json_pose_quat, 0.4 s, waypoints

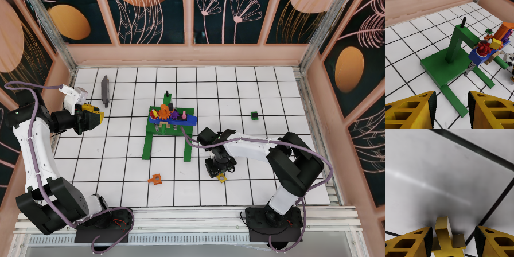R 180 -119 17, -2 -1 -100, 43 -90 0, 39. L 281 290 283, 54 -70 -47, -68 -69 25, 29. Camera -167 -5 967, 49 -1 -87, -1 -100 1
{"right": {"position": [0.180, -0.119, 0.017], "rotation": [0.004, 0.976, 0.218, -0.009], "gripper": 0.039}, "left": {"position": [0.281, 0.290, 0.283], "rotation": [0.291, 0.815, -0.264, 0.425], "gripper": 0.029}}

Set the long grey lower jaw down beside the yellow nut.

{"right": {"position": [0.184, -0.110, 0.016], "rotation": [-0.003, 0.976, 0.220, 0.002], "gripper": 0.040}, "left": {"position": [0.281, 0.290, 0.282], "rotation": [0.292, 0.814, -0.266, 0.426]}}
